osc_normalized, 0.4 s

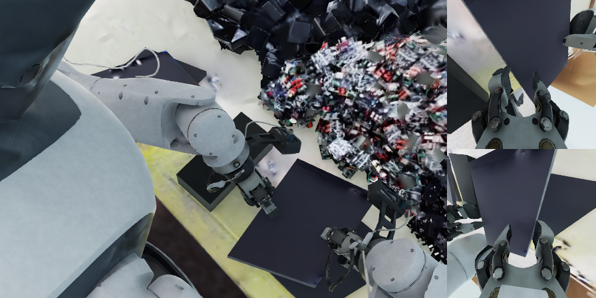R 339 -282 114, 15 48 -87, 25 -87 -43, 47. L 300 -144 111, 13 -56 -82, -25 -82 52, 40. Camera 37 -287 987, 30 30 -91, 71 -70 0

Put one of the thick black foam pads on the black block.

[-0.006, 0.560, -0.001, -0.006, -0.003, -0.080, 0.27, 0.039, 0.571, -0.003, 0.001, -0.002, -0.079, 0.37]
